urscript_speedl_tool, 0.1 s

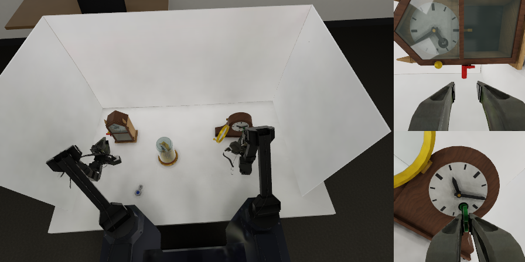R 239 994 596, 9 -1 100, 69 -72 -7, 5. L -518 991 564, 5 2 100, 0 100 -2, 29. Camera 1092, -2 85 53, 100 2 0

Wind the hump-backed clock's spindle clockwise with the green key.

speedl(in_tool([0.003, -0.009, -0.002, 0.00, -0.04, 1.73]), a=5) # right
rq_move(255) # right
speedl(in_tool([0.000, 0.000, 0.000, 0.00, 0.00, 0.00]), a=5) # left
rq_move(142) # left
